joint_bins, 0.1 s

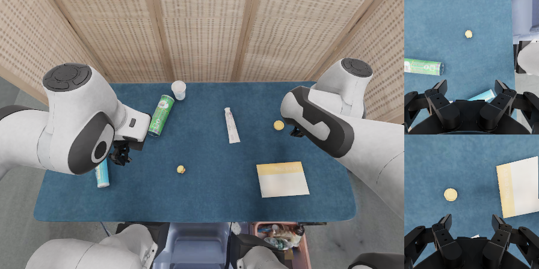R joints -2 6 -3 -128 0 134 40, 532 -294 198, 0 0 -100, -100 -1 0, 72. L joints 0 -40 -1 -154 1 112 45, 321 249 309, -4 3 -100, -100 2 4, 85. Camera 183 6 877, 35 6 -94, 16 -99 0

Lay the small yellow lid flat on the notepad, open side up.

128 137 128 136 129 129 127 212 128 128 128 128 128 128 128 255
